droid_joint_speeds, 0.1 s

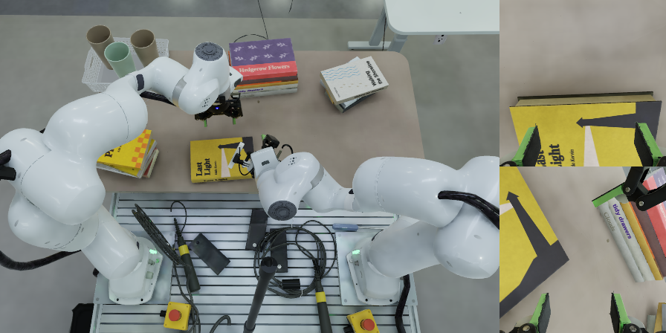R joints 39 -16 25 -152 -82 144 65, 312 -16 112, 80 16 -58, 58 -42 70, 60. L joints -45 -7 9 -132 1 125 -41, 398 115 115, 0 0 -100, 8 -100 0, 87. Camera -215 16 1171, 40 0 -92, 0 -100 0

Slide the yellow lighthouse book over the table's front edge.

[0.00, 0.00, 0.01, -0.02, -0.07, 0.01, 0.06, 0.31, 0.00, 0.00, 0.00, 0.00, 0.00, 0.00, 0.00, 0.00]
